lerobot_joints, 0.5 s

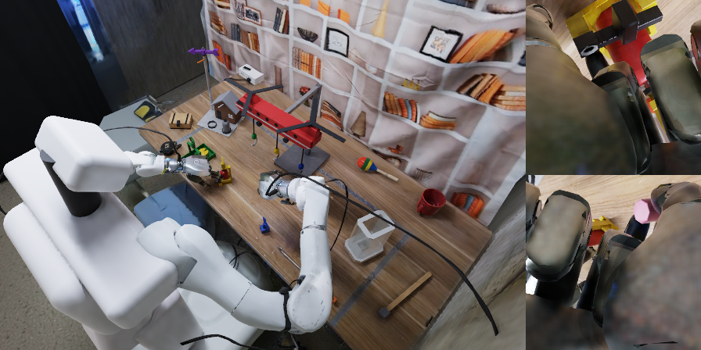R joints -15 -71 -42 -123 -111 50 -45, 453 -94 190, 65 33 -68, 46 -89 1, 11, tips -38 -151 239, -39 -170 239, -18 -139 143, 9 -133 147, 29 -139 138. L joints 98 43 -5 -122 67 -16 3, 369 180 32, 28 -25 -93, 87 -34 36, 37, tips -15 151 233, -15 196 232, 1 151 133, 23 148 131, 42 154 122. Camera -56 -562 1185, 42 43 -80, 72 -70 0
{"right_j1.pos": -15.3, "right_j2.pos": -70.6, "right_j3.pos": -41.8, "right_j4.pos": -122.6, "right_j5.pos": -110.8, "right_j6.pos": 50.2, "right_j7.pos": -45.5, "right_grip.pos": 11, "right_thumb_x.pos": -38.2, "right_thumb_y.pos": -151.0, "right_thumb_z.pos": 238.6, "right_index_x.pos": -38.8, "right_index_y.pos": -170.3, "right_index_z.pos": 239.1, "right_middle_x.pos": -17.8, "right_middle_y.pos": -138.6, "right_middle_z.pos": 143.2, "right_ring_x.pos": 9.4, "right_ring_y.pos": -133.4, "right_ring_z.pos": 147.4, "right_little_x.pos": 29.1, "right_little_y.pos": -138.6, "right_little_z.pos": 138.4, "left_j1.pos": 98.3, "left_j2.pos": 43.1, "left_j3.pos": -5.0, "left_j4.pos": -121.7, "left_j5.pos": 67.3, "left_j6.pos": -15.7, "left_j7.pos": 2.5, "left_grip.pos": 39, "left_thumb_x.pos": -14.9, "left_thumb_y.pos": 150.8, "left_thumb_z.pos": 233.1, "left_index_x.pos": -15.3, "left_index_y.pos": 195.7, "left_index_z.pos": 232.2, "left_middle_x.pos": 1.2, "left_middle_y.pos": 150.7, "left_middle_z.pos": 133.0, "left_ring_x.pos": 22.8, "left_ring_y.pos": 147.7, "left_ring_z.pos": 131.4, "left_little_x.pos": 41.7, "left_little_y.pos": 153.9, "left_little_z.pos": 122.1}

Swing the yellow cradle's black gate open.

{"right_j1.pos": -15.3, "right_j2.pos": -70.6, "right_j3.pos": -41.8, "right_j4.pos": -122.6, "right_j5.pos": -110.8, "right_j6.pos": 50.2, "right_j7.pos": -45.5, "right_grip.pos": 0, "right_thumb_x.pos": -38.2, "right_thumb_y.pos": -151.0, "right_thumb_z.pos": 238.6, "right_index_x.pos": -38.8, "right_index_y.pos": -170.2, "right_index_z.pos": 239.1, "right_middle_x.pos": -17.8, "right_middle_y.pos": -138.6, "right_middle_z.pos": 143.2, "right_ring_x.pos": 9.4, "right_ring_y.pos": -133.4, "right_ring_z.pos": 147.3, "right_little_x.pos": 29.1, "right_little_y.pos": -138.6, "right_little_z.pos": 138.4, "left_j1.pos": 105.7, "left_j2.pos": 46.2, "left_j3.pos": -14.4, "left_j4.pos": -117.5, "left_j5.pos": 64.0, "left_j6.pos": -21.0, "left_j7.pos": 9.9, "left_grip.pos": 42, "left_thumb_x.pos": -14.6, "left_thumb_y.pos": 151.6, "left_thumb_z.pos": 232.9, "left_index_x.pos": -15.2, "left_index_y.pos": 195.6, "left_index_z.pos": 232.2, "left_middle_x.pos": 1.2, "left_middle_y.pos": 150.7, "left_middle_z.pos": 133.0, "left_ring_x.pos": 22.8, "left_ring_y.pos": 147.7, "left_ring_z.pos": 131.4, "left_little_x.pos": 41.7, "left_little_y.pos": 153.9, "left_little_z.pos": 122.1}
